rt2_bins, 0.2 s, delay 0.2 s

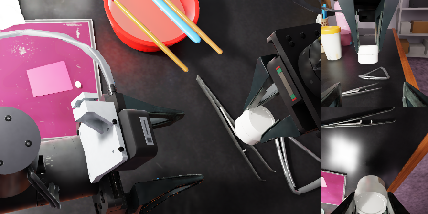R 238 -260 135, -4 30 -95, -96 -28 -5, 33. L 221 -174 114, 12 -99 -1, -99 -12 0, 65. Camera 3 3 713, 39 -25 -89, -15 -97 20

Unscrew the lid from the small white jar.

0 127 133 129 129 128 128 200 128 128 128 128 128 128 89
